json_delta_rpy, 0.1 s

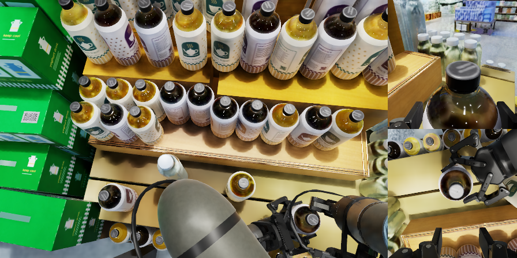R 325 -309 321, 15 -2 -99, 16 99 0, 49. L 301 -313 160, 40 -85 -34, -91 -42 0, 87. Camera 272 -45 966, 31 11 -95, 14 -99 -7

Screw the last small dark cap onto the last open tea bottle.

{"right": {"position": {"x": 0.0, "y": 0.0, "z": 7.5}}, "left": {"position": {"x": -5.3, "y": 11.6, "z": 9.8}}}
